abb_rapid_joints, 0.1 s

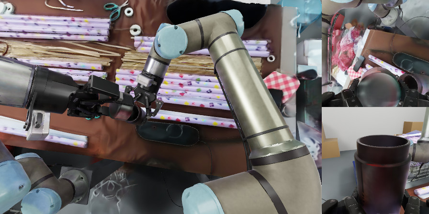R joints 111 -54 65 -39 -52 19, 352 73 263, -87 32 -37, 35 94 0, 66. L joints 51 -105 104 -121 -125 -70, 361 66 463, -2 -71 -70, -36 66 -66, 67. Camera 317 -54 838, 14 7 -99, 11 -99 -5
T_ROB_R: MoveAbsJ [111.4,-53.8,64.6,-39.2,-52.3,19.1], vmax, fine, tool0;
T_ROB_R: g_MoveTo 66.1;
T_ROB_L: MoveAbsJ [50.7,-105.5,104.0,-121.3,-124.6,-69.5], vmax, fine, tool0;
T_ROB_L: g_MoveTo 67.3;

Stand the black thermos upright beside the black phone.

T_ROB_R: g_MoveTo 26.0;
T_ROB_L: MoveAbsJ [43.2,-100.9,97.1,-106.1,-110.3,-82.9], vmax, fine, tool0;
T_ROB_L: g_MoveTo 26.8;
